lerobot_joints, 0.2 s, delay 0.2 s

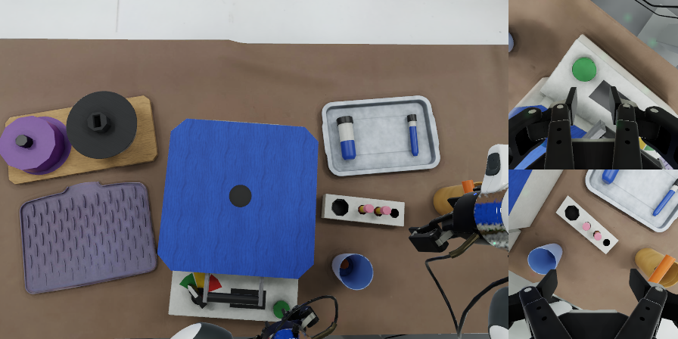R joints 46 -22 -31 -122 -12 102 -13, 449 -319 272, 0 0 -100, 56 -83 0, 87. L joints -43 -7 -22 -121 0 116 84, 252 -50 183, 2 1 -100, -57 82 -1, 38. Camera 444 9 851, 16 -2 -99, 0 -100 2
{"right_j1.pos": 46.0, "right_j2.pos": -22.3, "right_j3.pos": -30.5, "right_j4.pos": -121.8, "right_j5.pos": -11.7, "right_j6.pos": 102.1, "right_j7.pos": -13.2, "right_grip.pos": 100, "left_j1.pos": -43.1, "left_j2.pos": -6.7, "left_j3.pos": -22.0, "left_j4.pos": -121.4, "left_j5.pos": -0.3, "left_j6.pos": 115.8, "left_j7.pos": 83.6, "left_grip.pos": 43}

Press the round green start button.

{"right_j1.pos": 46.0, "right_j2.pos": -22.3, "right_j3.pos": -30.5, "right_j4.pos": -121.8, "right_j5.pos": -11.7, "right_j6.pos": 102.1, "right_j7.pos": -13.2, "right_grip.pos": 99, "left_j1.pos": -42.7, "left_j2.pos": -10.8, "left_j3.pos": -21.3, "left_j4.pos": -119.6, "left_j5.pos": -3.2, "left_j6.pos": 109.6, "left_j7.pos": 86.8, "left_grip.pos": 99}
